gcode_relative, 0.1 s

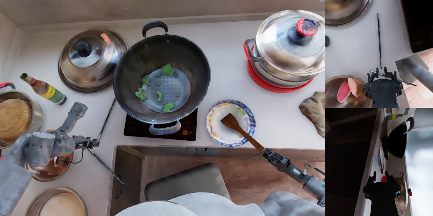R 132 -344 54, 85 46 -26, 25 8 96, 35. L 396 266 63, 22 -19 -96, -59 -81 2, 21. Camera 138 -55 873, 33 1 -94, -31 -94 -12

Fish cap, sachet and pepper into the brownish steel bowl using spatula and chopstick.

T1 G91 G1 X-1.9 Y-1.6 Z1.4 A0.0 B0.0 C0.0 S35.4
T2 G91 G1 X-0.2 Y-0.6 Z2.4 A0.0 B0.0 C0.0 S21.5
